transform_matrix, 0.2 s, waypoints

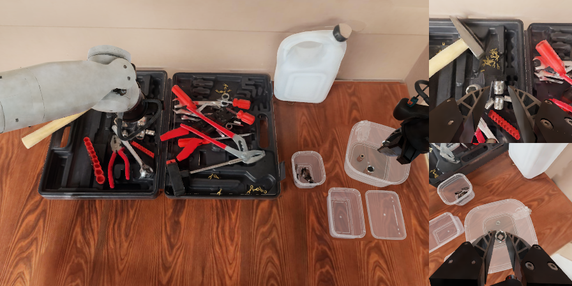R 513 -391 91, 16 30 -94, 87 -50 -1, 18. L 546 192 61, 32 2 -95, 10 -99 1, 34. Camera 109 -48 788, 47 6 -88, 12 -99 0
right matrix: 0.471 0.868 0.158 0.513 0.814 -0.496 0.301 -0.391 0.340 -0.013 -0.940 0.091; gripper: 0.018
left matrix: 0.941 0.101 0.322 0.546 0.099 -0.995 0.024 0.192 0.322 0.009 -0.947 0.061; gripper: 0.034

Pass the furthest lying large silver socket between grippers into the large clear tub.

right matrix: 0.470 0.867 0.165 0.514 0.814 -0.498 0.300 -0.391 0.342 -0.006 -0.940 0.092; gripper: 0.000
left matrix: 0.941 0.103 0.321 0.546 0.099 -0.995 0.029 0.194 0.322 0.004 -0.947 0.060; gripper: 0.032
